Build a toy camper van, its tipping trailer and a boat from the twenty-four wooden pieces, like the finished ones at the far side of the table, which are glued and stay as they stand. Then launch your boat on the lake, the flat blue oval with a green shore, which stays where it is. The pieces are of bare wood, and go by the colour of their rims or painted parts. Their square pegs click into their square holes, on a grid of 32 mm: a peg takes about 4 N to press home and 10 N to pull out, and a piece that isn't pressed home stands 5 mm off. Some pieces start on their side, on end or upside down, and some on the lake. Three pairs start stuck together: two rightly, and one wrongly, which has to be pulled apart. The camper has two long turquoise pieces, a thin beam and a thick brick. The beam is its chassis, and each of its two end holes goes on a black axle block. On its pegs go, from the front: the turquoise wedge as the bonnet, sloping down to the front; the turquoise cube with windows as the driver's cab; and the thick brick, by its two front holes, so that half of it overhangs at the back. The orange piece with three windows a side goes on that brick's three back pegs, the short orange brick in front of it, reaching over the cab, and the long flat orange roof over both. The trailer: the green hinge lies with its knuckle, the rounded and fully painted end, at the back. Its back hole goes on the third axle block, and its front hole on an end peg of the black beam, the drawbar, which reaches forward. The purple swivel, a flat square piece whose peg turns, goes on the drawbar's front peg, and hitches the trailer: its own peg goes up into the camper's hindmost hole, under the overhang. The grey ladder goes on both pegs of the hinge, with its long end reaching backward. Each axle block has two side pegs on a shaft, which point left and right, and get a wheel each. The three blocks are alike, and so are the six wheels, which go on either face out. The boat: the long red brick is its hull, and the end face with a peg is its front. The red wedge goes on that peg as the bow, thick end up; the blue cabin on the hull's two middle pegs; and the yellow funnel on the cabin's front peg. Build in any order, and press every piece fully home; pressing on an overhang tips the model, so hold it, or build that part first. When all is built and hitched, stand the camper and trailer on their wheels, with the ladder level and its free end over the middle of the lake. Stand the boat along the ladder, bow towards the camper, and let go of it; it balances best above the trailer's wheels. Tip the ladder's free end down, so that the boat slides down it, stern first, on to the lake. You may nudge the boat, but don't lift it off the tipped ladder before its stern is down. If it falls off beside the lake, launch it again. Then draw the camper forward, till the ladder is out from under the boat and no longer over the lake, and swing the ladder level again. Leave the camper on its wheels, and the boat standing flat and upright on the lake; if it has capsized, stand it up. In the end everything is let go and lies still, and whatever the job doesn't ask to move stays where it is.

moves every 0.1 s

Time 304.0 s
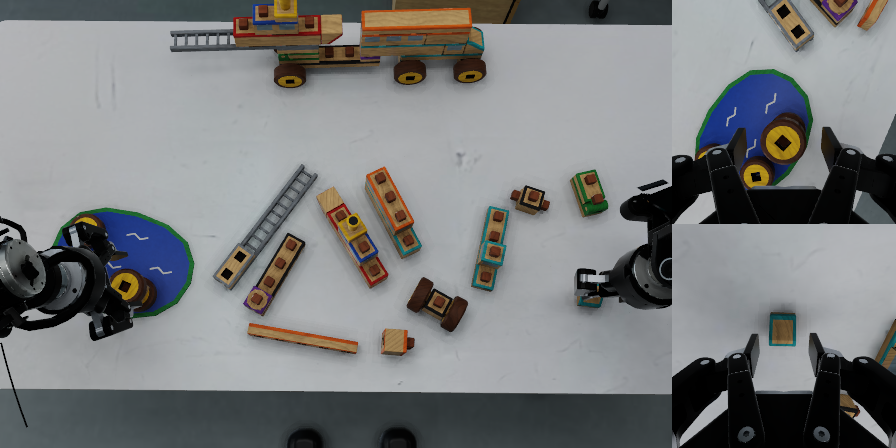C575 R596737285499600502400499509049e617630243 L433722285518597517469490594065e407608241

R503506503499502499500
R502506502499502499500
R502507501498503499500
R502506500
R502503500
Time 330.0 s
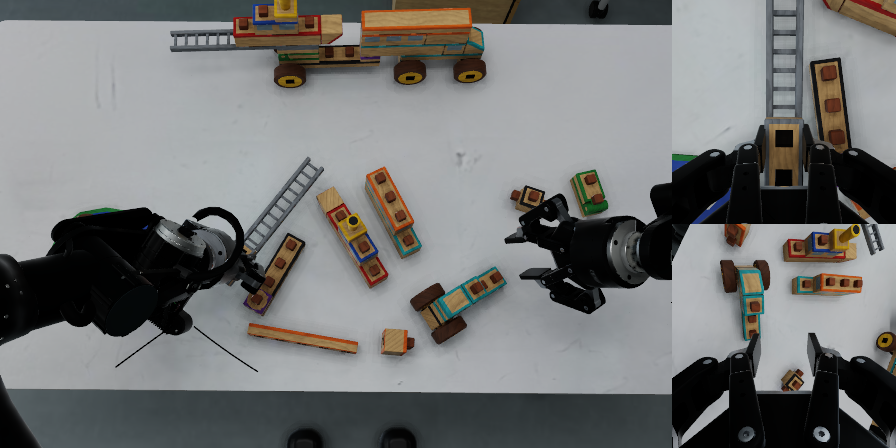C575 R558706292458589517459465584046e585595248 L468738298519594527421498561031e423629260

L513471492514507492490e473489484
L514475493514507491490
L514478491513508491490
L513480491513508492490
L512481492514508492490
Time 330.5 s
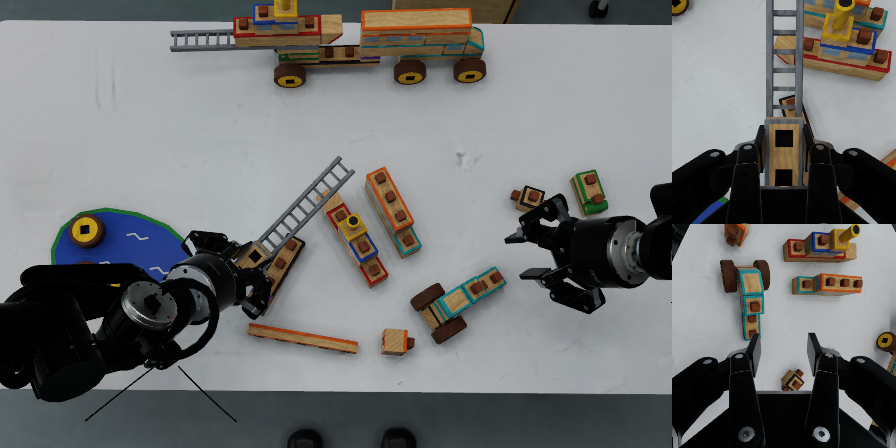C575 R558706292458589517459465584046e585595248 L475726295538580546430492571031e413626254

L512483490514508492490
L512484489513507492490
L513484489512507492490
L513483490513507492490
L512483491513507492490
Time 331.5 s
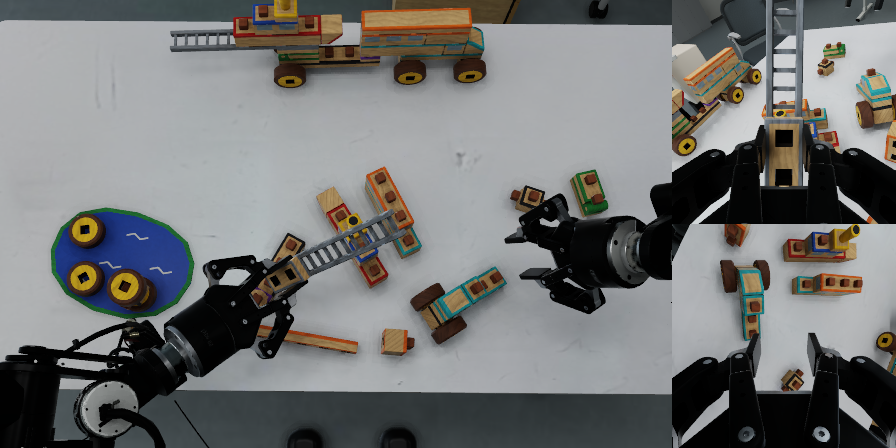C575 R558706292458589517459465584046e585595248 L490706286572534561447469579031e402638247

L512485492513508492490e490521488
L512485492514508492490e490524486
L509486492513506492490
L510485492513507493490
L513484491513508493490
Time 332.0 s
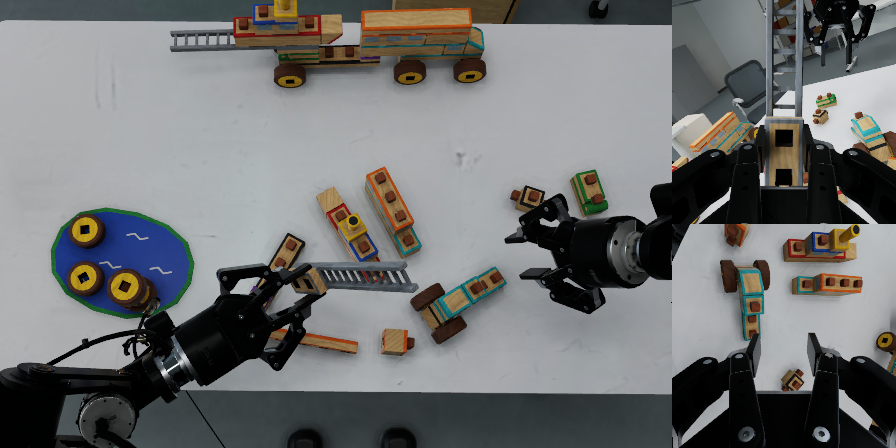C575 R558706292458589517459465584046e585596248 L497697282584507554454456577031e400647243

L514483492514508492490e497523489
L513484491513508492490e498525489
R486496498499497505500 L506493495507504495490
R471493496498494510500 L502500499
R465493495498493511500
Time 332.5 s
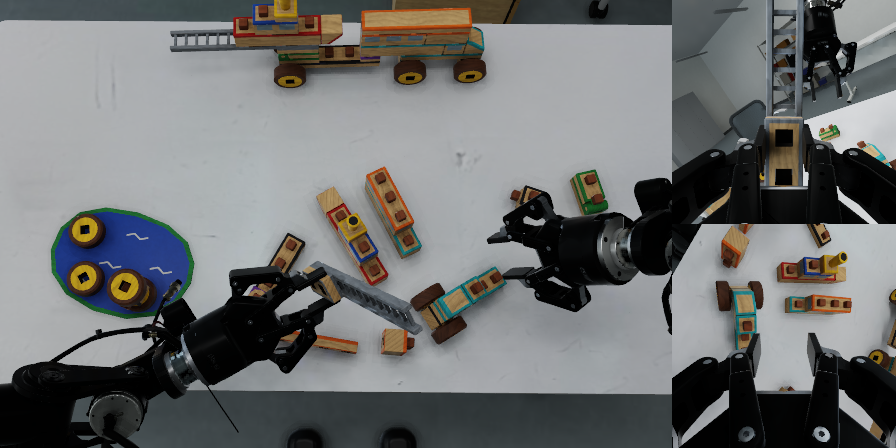C575 R551704291449585513458462582046e585597249 L500692280588492548456449573031e399655240

R466493495497493511500 Le494507488
R472494496497494509500 Le493509485
R473495495498494509500e510511506 L498501500
R468494494498493511500e512514507
R472494496498495510500
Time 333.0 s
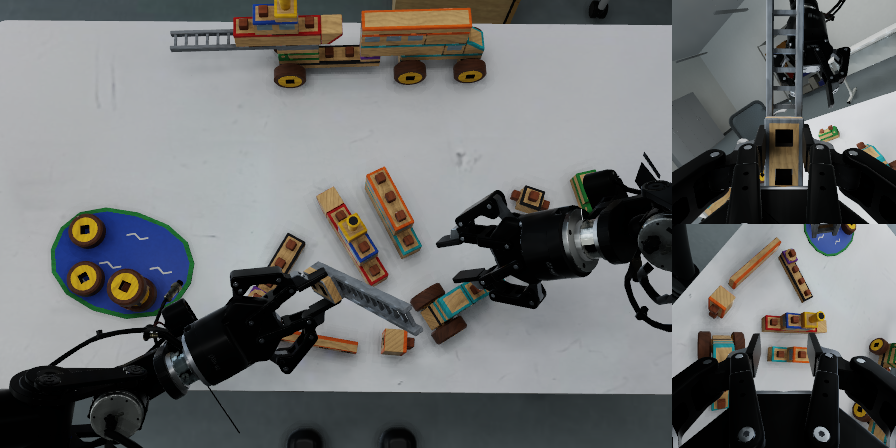C575 R534700289433574504456457579046e588602252 L501692280588492547456449574031e398657237

R472494496497494509500 Le494510483
R468494495497492510500 Le493512481
R473496495498494509500e509518508 L497502500
R473496495497494509500e512521508
R470493497497494510500
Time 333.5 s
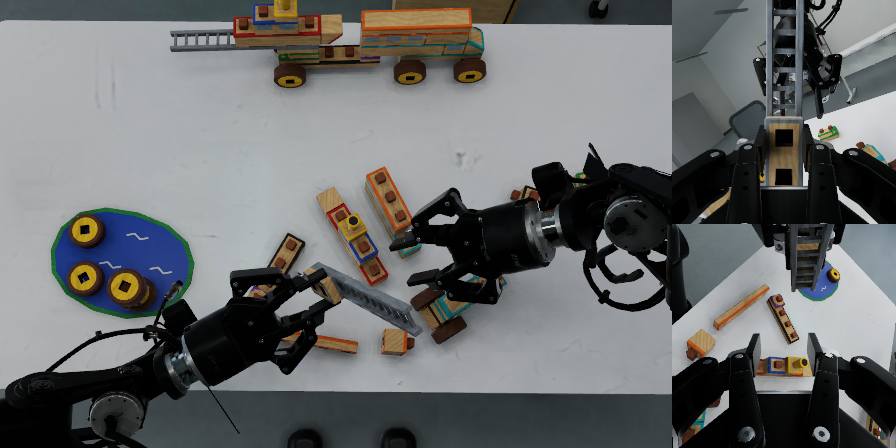C575 R519696287421561492455452576046e589610257 L501692279588492547456449574031e397660233

R471494496498494509500 Le496508486
R477499494498495506500e503518508 Le496509485
R482502496499497504500e507518505 L499501500
R486502498499499504500
R489502498
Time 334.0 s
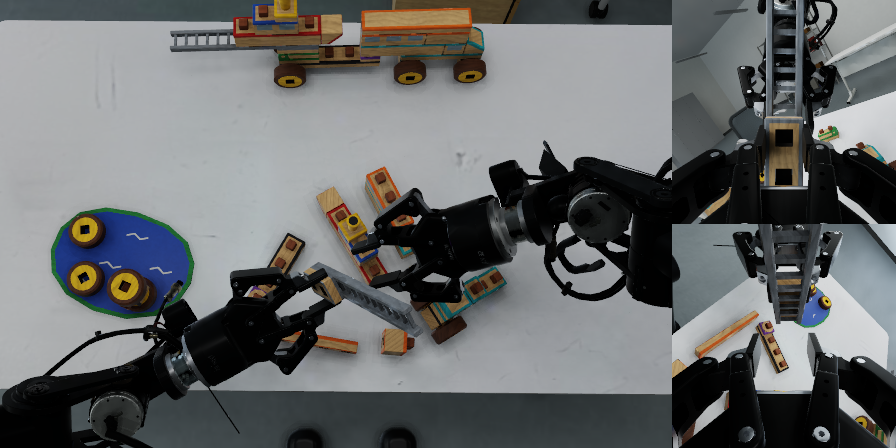C575 R509696286417553486455449574046e589617260 L501692279588492547456449574031e396662230

R490501498499499502500
R491501498e505512502 Le498506490
R492502498499499501500e508513502 Le498506490
R493500499499499502500
R494500499
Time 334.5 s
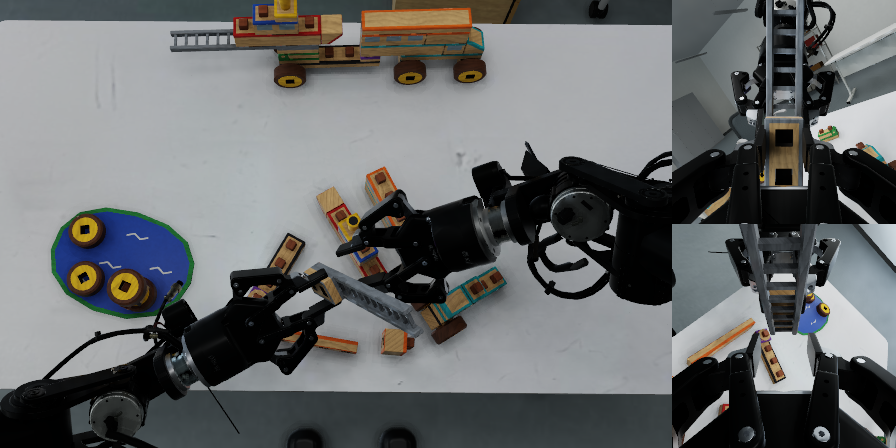C575 R504696285415551484455449573046e590621261 L501692279588492547456449574031e396663228

R494501498500499501500
R496501499
Re504505500
Re504504500
hold
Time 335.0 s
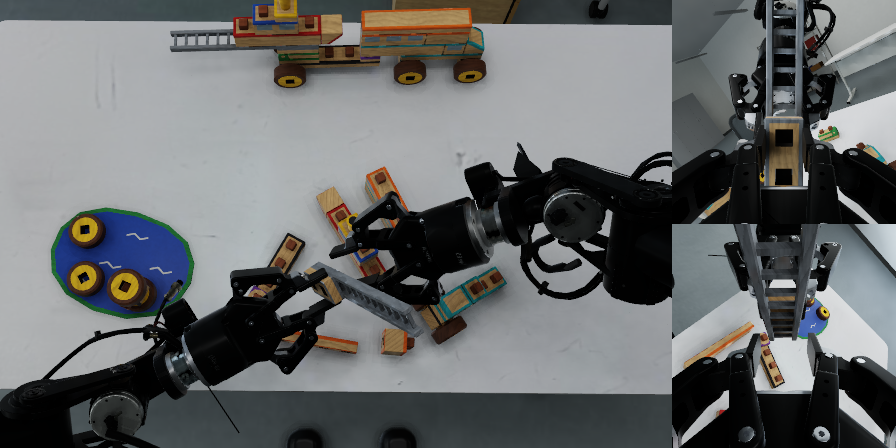C575 R503696285415550483455448573046e589623262 L501691279588492547456449574031e396663228

hold
hold
R496503499
R492506498
R489506496
R491504497
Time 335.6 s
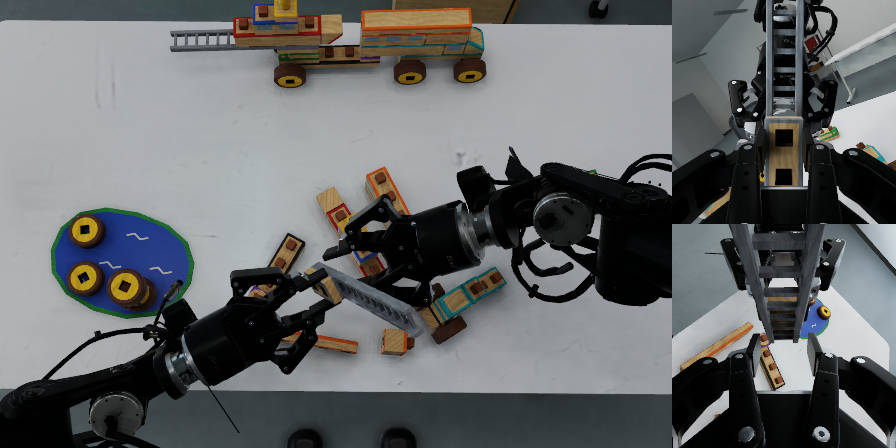C575 R500698284415550484455448573046e588624263 L501691279588492547456449574031e396663228

R492503497500500501500e502508501
R493503498e504509501
R493503498
R496502498
R496502498
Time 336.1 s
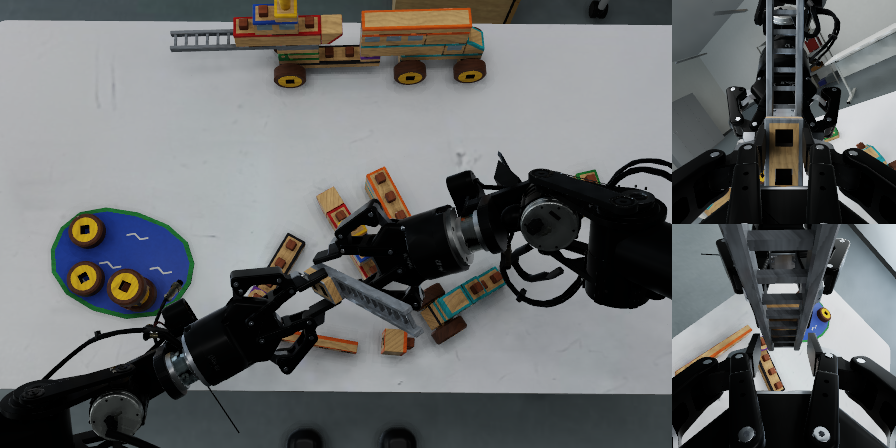C575 R498700284415550484456448573046e588626263 L501691279588492547456449574031e396663228

R495502499
R496502498500501500460
R498500499500501500460
R499499498500500500466
R499499499500500500470
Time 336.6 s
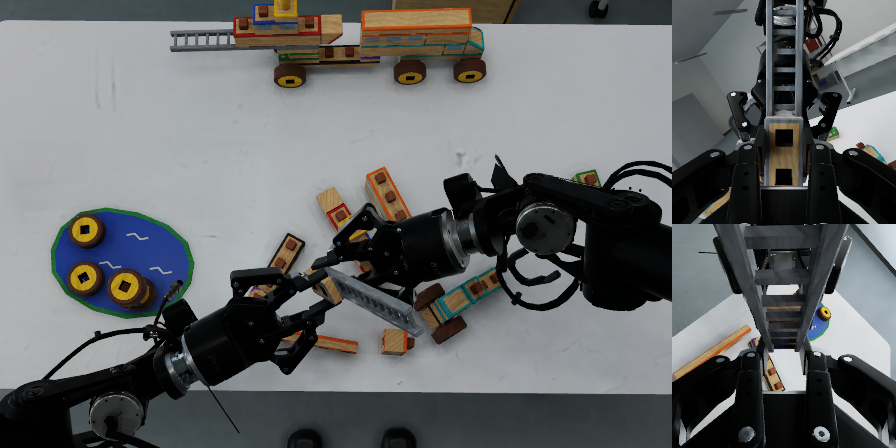C575 R497700284415550485457448574032e588627263 L501692279588492547456449574031e396663228

R499499499500500500470
R499499499500499501469
hold
hold
hold
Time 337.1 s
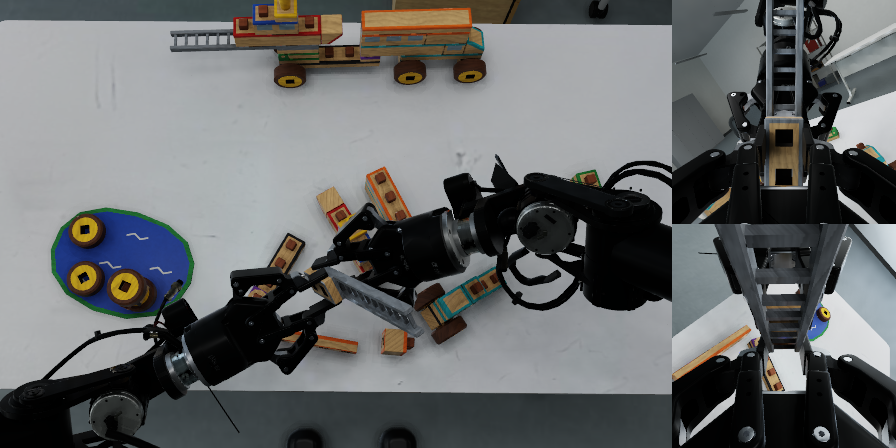C575 R497700284415550485457448573032e588626263 L501691279588492547456448573031e396663228

hold
R512504506505498496490 L499501501500500500515
R526509512510496492490 L499501500500500500515
R523508511508498494490 L499501501500499501513
R522507512508499494490
R528509514511497492490
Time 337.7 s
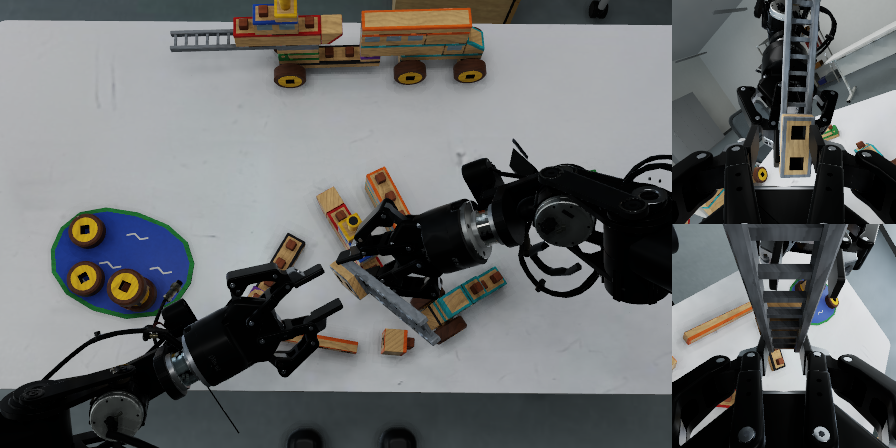C575 R506704287421560488446443562032e590624262 L501692279588492547456448573045e395663228

R525507514509498493490
R525507515509499494490e512499494
R531509516512497492490e514500493 Le499504494
R525507514509499494490 Le499504494
R524506514509499494490 L487502494499500500500
